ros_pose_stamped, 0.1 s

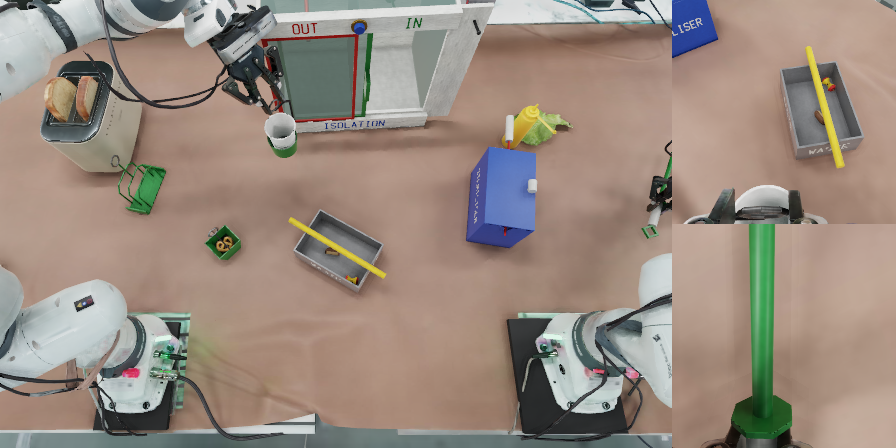R 331 -798 45, -25 12 -96, -49 -87 2, 18. L 460 172 343, -37 -44 -82, -76 65 0, 32. Camera -50 34 1037, 33 1 -94, -1 -100 -1
right_pose: {position: {x: 0.3309, y: -0.7980, z: 0.0452}, orientation: {x: -0.958, y: 0.252, z: 0.135, w: 0.026}}
right_gripper: {position: 0.0183}
left_pose: {position: {x: 0.4597, y: 0.1717, z: 0.3427}, orientation: {x: 0.402, y: -0.865, z: 0.124, w: 0.273}}
left_gripper: {position: 0.0318}

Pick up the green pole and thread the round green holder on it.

right_pose: {position: {x: 0.3586, y: -0.8119, z: 0.0470}, orientation: {x: -0.980, y: 0.133, z: 0.149, w: 0.019}}
right_gripper: {position: 0.0002}
left_pose: {position: {x: 0.4598, y: 0.1717, z: 0.3427}, orientation: {x: 0.402, y: -0.865, z: 0.125, w: 0.273}}
left_gripper: {position: 0.0000}
